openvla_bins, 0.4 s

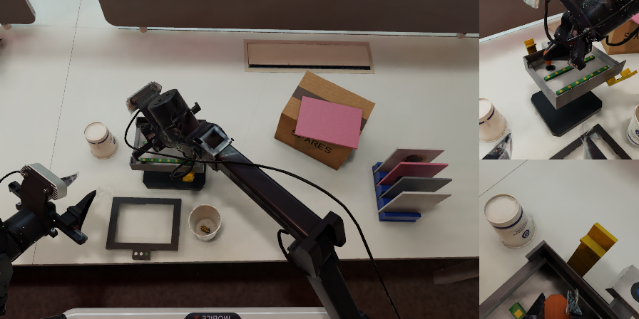R -188 -72 877, -54 -19 82, 72 -62 33, 17. L -285 43 741, 51 -53 68, 82 54 -19, 49. Camera 957, 6 -41 -91

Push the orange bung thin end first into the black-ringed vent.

128 129 129 128 128 128 6 128 128 128 128 128 128 146
